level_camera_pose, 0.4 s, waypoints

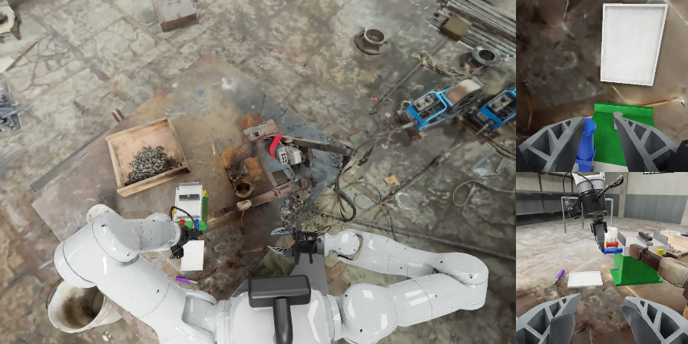R 49 1012 184, -96 25 11, 11 0 99, 42. L -262 1076 217, 17 97 16, -98 18 -5, 27. Camera 1213, -1 91 41, 100 1 0
R512753296404525511511500599042 L435769304517597516402518495027

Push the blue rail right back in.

L434769310516597518402517495028
